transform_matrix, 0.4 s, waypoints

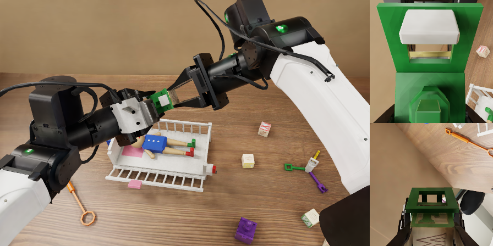R 366 47 316, -2 86 -51, -67 -39 -63, 29. L 359 90 297, 65 -72 -25, -66 -38 -64, 39. Camera 7 -5 703, 60 6 -80, 5 -100 -4
right matrix: 0.745 -0.666 -0.017 0.366 -0.331 -0.392 0.858 0.047 -0.578 -0.634 -0.513 0.316; gripper: 0.029
left matrix: -0.368 -0.663 0.652 0.359 -0.582 -0.383 -0.718 0.090 0.726 -0.643 -0.245 0.297; gripper: 0.039

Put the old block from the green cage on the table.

right matrix: 0.760 -0.650 -0.011 0.370 -0.316 -0.384 0.867 0.025 -0.568 -0.656 -0.498 0.330; gripper: 0.027
left matrix: -0.367 -0.663 0.653 0.359 -0.583 -0.384 -0.716 0.091 0.725 -0.643 -0.246 0.297; gripper: 0.027
